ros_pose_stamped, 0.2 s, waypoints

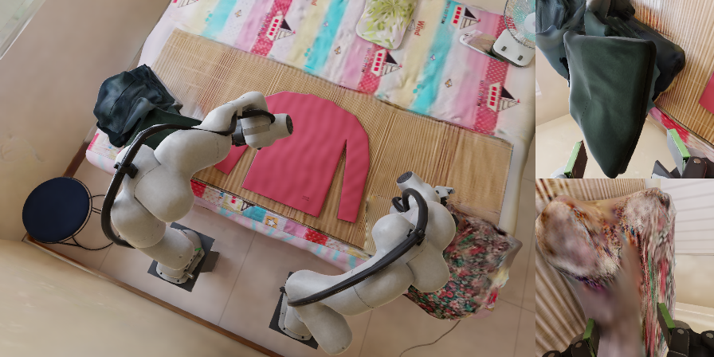R 503 -743 47, -21 -84 -50, -12 -48 87, 65. L 441 294 228, -23 80 -55, 14 -53 -84, 88. Camera 70 -92 1338, 25 11 -96, 38 -92 -1
right_pose: {position: {x: 0.5026, y: -0.7432, z: 0.0467}, orientation: {x: 0.859, y: -0.105, z: -0.062, w: 0.497}}
right_gripper: {position: 0.0654}
left_pose: {position: {x: 0.4414, y: 0.2941, z: 0.2275}, orientation: {x: -0.872, y: -0.118, z: 0.069, w: 0.470}}
left_gripper: {position: 0.0876}

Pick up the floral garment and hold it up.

right_pose: {position: {x: 0.5030, y: -0.7440, z: 0.0425}, orientation: {x: 0.859, y: -0.105, z: -0.062, w: 0.497}}
right_gripper: {position: 0.0645}
left_pose: {position: {x: 0.4415, y: 0.2940, z: 0.2277}, orientation: {x: -0.872, y: -0.118, z: 0.069, w: 0.470}}
left_gripper: {position: 0.0871}
